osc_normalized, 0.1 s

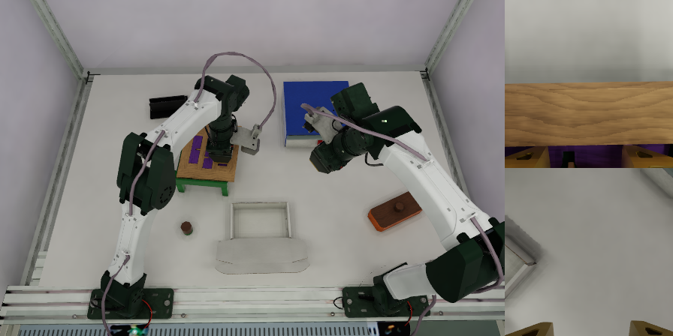R 282 -153 217, 32 29 -90, 67 -74 0, 32. L 379 89 80, -2 1 -100, -99 10 2, 31. Camera -168 6 954, 50 0 -87, -1 -100 -1

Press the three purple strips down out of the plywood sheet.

[0.000, 0.000, 0.000, 0.000, 0.000, 0.000, 0.35, -0.004, 0.002, 0.021, 0.004, 0.006, 0.000, 0.33]
